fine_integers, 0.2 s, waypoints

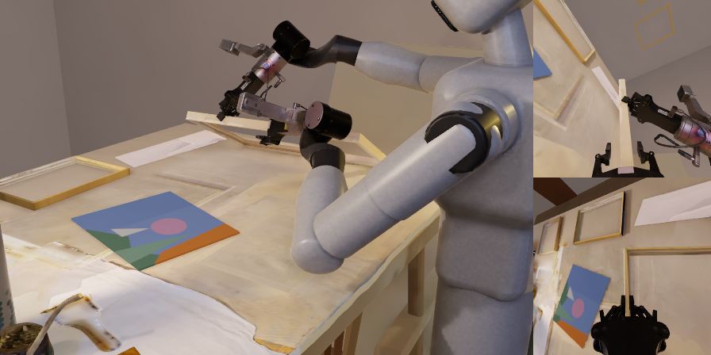R 697 -129 169, 53 42 -73, 9 -89 -45, 7. L 568 -127 163, 90 -37 -24, 5 -45 89, 49. Camera -213 993 512, 54 -78 -33, -82 -57 0
69689,-12880,16897,-25546,592,-7667,697,56779,-12675,16254,18183,7403,10885,4915

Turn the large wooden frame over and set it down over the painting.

69699,-12894,16906,-25548,582,-7658,0,56867,-14464,15278,18210,7433,10841,4702
